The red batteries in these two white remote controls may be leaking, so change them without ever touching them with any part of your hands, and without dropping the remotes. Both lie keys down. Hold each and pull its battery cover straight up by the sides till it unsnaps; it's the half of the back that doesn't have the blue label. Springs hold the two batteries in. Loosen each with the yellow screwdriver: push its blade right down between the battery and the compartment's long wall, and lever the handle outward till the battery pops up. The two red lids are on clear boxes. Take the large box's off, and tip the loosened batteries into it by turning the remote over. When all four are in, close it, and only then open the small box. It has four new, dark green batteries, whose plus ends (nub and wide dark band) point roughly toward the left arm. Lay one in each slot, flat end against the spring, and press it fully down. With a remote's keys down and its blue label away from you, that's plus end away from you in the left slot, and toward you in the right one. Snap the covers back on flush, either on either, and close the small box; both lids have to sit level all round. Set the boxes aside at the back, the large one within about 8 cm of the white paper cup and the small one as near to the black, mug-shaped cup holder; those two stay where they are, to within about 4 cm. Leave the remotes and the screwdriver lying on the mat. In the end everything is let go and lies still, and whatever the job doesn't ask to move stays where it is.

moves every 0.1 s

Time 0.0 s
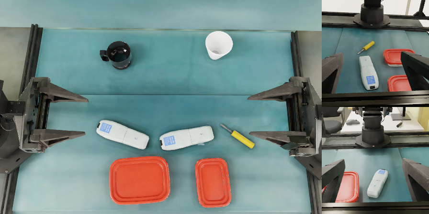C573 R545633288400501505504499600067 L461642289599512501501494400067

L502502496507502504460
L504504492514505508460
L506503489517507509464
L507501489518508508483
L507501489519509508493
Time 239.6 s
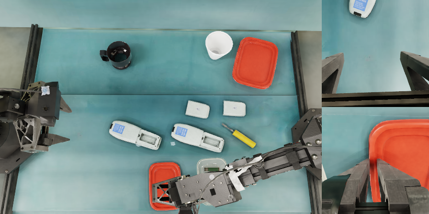C573 R514704252499600498400499496008 L444668291546589502503501400066

R502500502
hold
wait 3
R500500501501500500514
R500500501500500500513
R500500499500500500510
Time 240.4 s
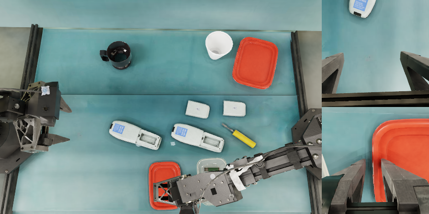C573 R515704252500600499400499495018 L444668291546589502503501400066

R498500499
R498500500
R498500499
R498500498
R498500499
R498500499
R498484499
R498467499
R497465499
R492466495499500504500
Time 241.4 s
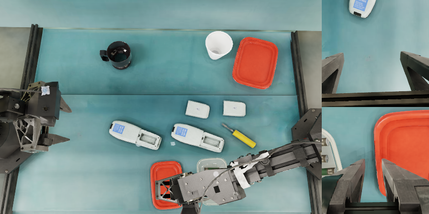C573 R517699254503600500400503496019 L444668291546589502503501400066

R491476494499500504500
R492483494499500504500
R492487493499523504500
R492487493499546504500
R491487493499557504500
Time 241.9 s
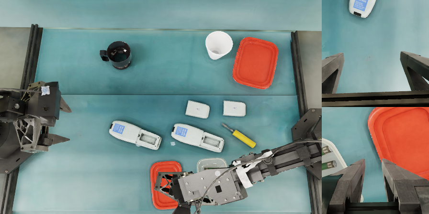C573 R517697254503600501406503533019 L444668291546589502503501400066

R491488493499559504500
R491488493499560504500
R490488493499560504500
R504487496498543507500
R519488499499526511500
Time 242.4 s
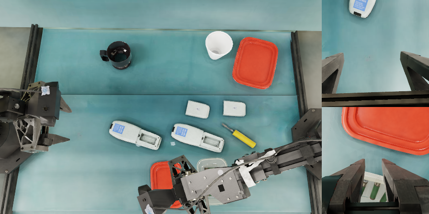C573 R520697255502600501464500593019 L444668291546589502503501400066

R520488499499513511500
R523490498499510511500
R525492498498510510500
R524492498498509510500
R514493496499505508500
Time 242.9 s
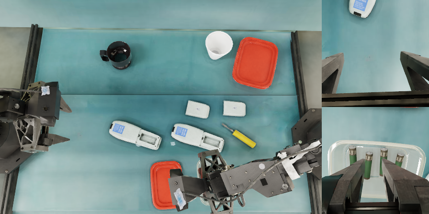C573 R533695257491600501482497598019 L444668291546589502503501400066

R510493495498503507500
R511495495498503506500
R510495496497504507500
R507495495498503506500
R505496495498502505500
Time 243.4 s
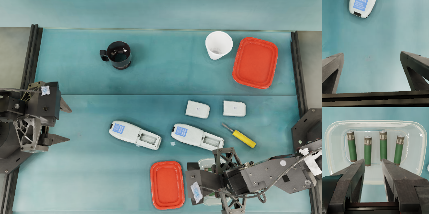C573 R539695258485599501490498599019 L444668291546589502503501400066

R504495494498501505500
R504495494498501505500
R505496494498501505500
R504497494498501504500
R500497494499500503500
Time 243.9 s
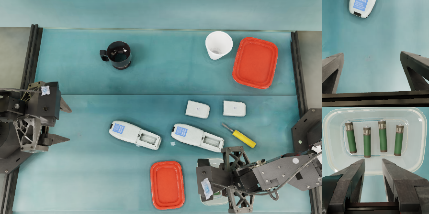C573 R542694259481598500493499600019 L444668291546589502503501400066

R497496494
R497497494
R496496493
R496497493
R496497493
R496497494
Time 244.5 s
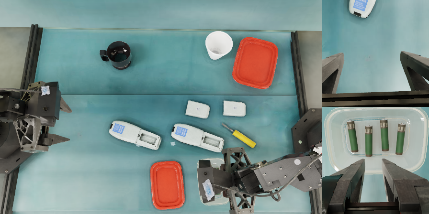C573 R542694258481598500493499600019 L444668291546589502503501400066

R496497496
R496497498
R497497498
R498498499
hold
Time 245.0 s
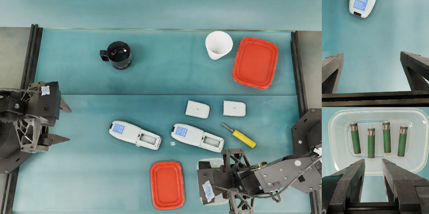C573 R542694257480598499492499600019 L444668291546589502503501400066

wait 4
R498508498500503503500
R496515497500505505500
R500516497500503503500
R505520500
R507521503
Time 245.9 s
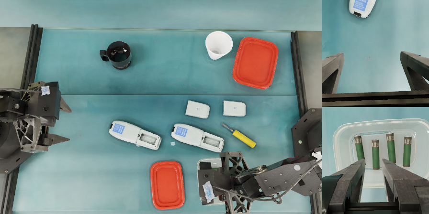C573 R539696256473596499497500600019 L444668291546589502503501400066

R507518503501499497500
R507518503501499497500
R507518503501500497500
R507517504501500497500
R508516504502500497500
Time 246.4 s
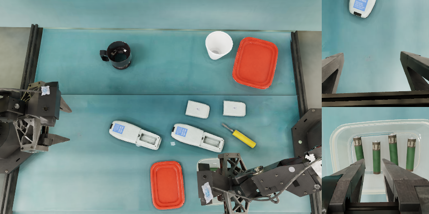C573 R539700255473596498496500600019 L444668291546589502503501400066

R507516504502500497500
R507514504501501497500
R508514504501500497500
R508514504501501497500
R508513504501501497500
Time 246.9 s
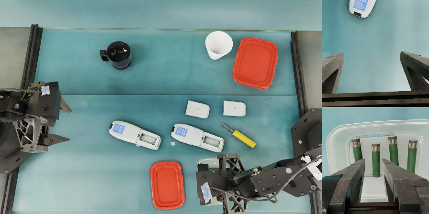C573 R538702256473596499496500600019 L444668291546589502503501400066

R508512504501500497500
R508511504501500497500
R507510504501500497500
R508510505502500497500
R508509505502500497500
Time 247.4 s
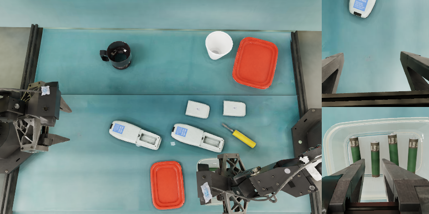C573 R539704256474596499496500600019 L444668291546589502503501400066

R506506503501500498480
R503504502500501498480
R502502501500500499491
R501502501500500499492
R501502501501500499492
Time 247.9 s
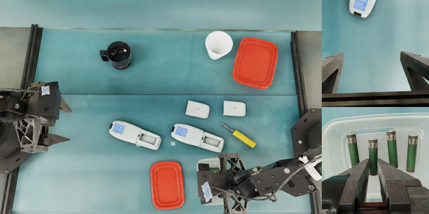C573 R540704256474597499496500600009 L444668291546589502503501400066

R502502500
hold
R501502501
R501502501
hold
R501502501
R502502501
hold
R499498500
R498495500
R497489499
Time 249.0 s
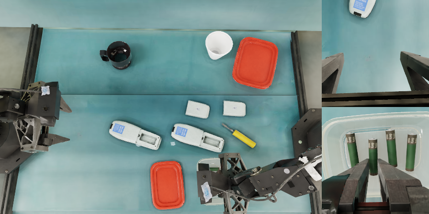C573 R541704257476597500497499600009 L444668291546589502503501400066

R495483498
R493477497
R492472496498500503492
R492473496498500504492
R491475497498500504492
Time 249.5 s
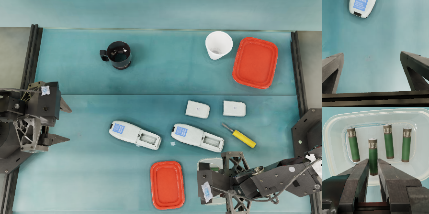C573 R541699257478598501497498600009 L444668291546589502503501400066

R492481496504477504492
R492485497510455504492
R492488496513444504492
R492489496513442504492
R492489496513441504492
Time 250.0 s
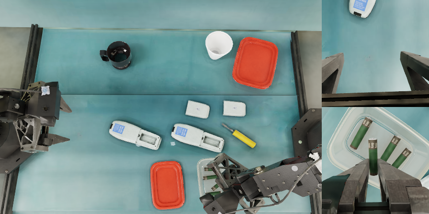C573 R541697257478597501430483569009 L444668291546589502503501400066

R492489496513441504492
R493490496514441503492
R493489495513441504492
R493490495513441504492
R494490495513441503492
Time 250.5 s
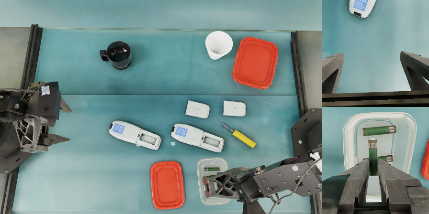C573 R539697257476597501406477475009 L444668291546589502503501400066

R480474506511457502492
R465457516508473501492
R457460523505485499492
R458473525504490497492
R460485523504491495492
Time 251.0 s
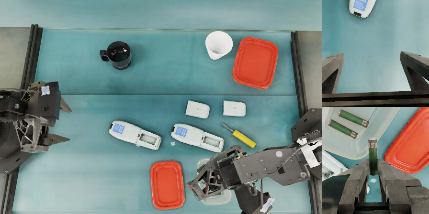C573 R527687264480598503423487437009 L444668291546589502503501400066

R471491516502494496492
R471492516501493497492
R467492518501491496492
R463492521502489495492
R473492516501494497492
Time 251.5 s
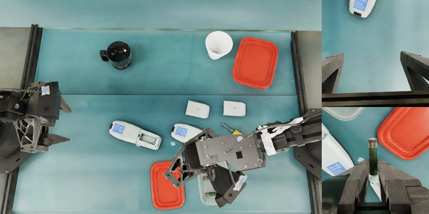C573 R515687273489599505432496426009 L444668291546589502503501400066

R473492516500492498492
R468491517500489498492
R463491521500488497492
R462490524499487497492
R462489525498486498492
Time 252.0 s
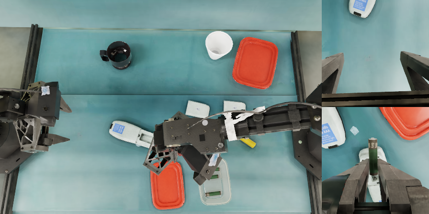C573 R502687281496600503448500414009 L444668291546589502503501400066

R464488522498487499492
R469494519498490500492
R474498513499492500492
R479500510499493501492
R483498508499494501492
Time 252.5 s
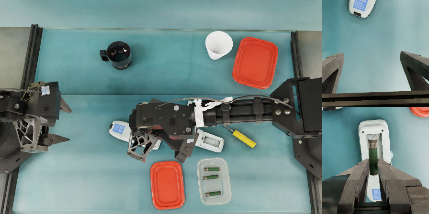C573 R492691288500600501462501407009 L444668291546589502503501400066

R485495508499496501492
R487492507499497502492
R491493504
R493494502
R494494501
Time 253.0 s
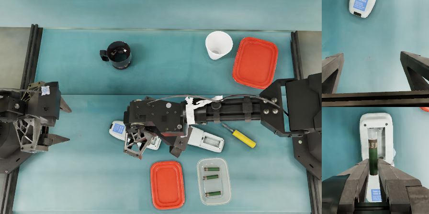C573 R489694289501600500465500406009 L444668291546589502503501400066

R494495501
R496495501
R497494500
R498492501
R498491501
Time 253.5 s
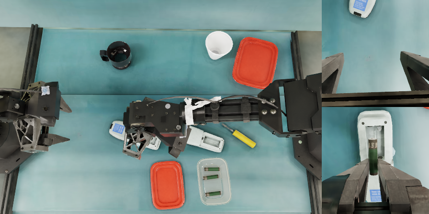C573 R488695289500600500465500406009 L444668291546589502503501400066

R498490501
R499490501
R498490501
R498490502
R498491501
R497491501
R498492500
R498492500
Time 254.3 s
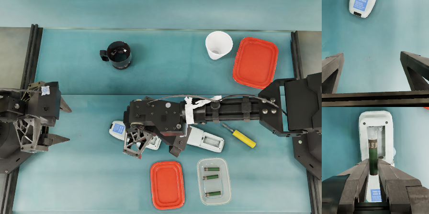C573 R489695290500600500465500406009 L444668291546589502503501400066

R498494501
R499497500
R499498499
R499499499
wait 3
R502504500501499503492
R503508500501498506492
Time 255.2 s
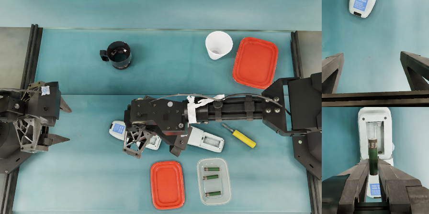C573 R488693290495600500466498406009 L444668291546589502503501400066

R505509499501498505492
R506512500
R506514500
R505514500
R505512500
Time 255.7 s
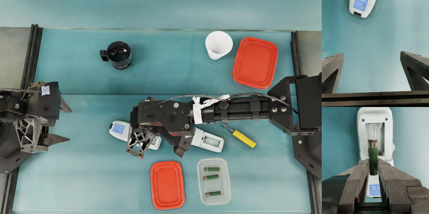C573 R488695290490600500467497406009 L444668291546589502503501400066

R505513499
R506514499
R506514499501500497492
R506513499501500497492
R506513499500499496492
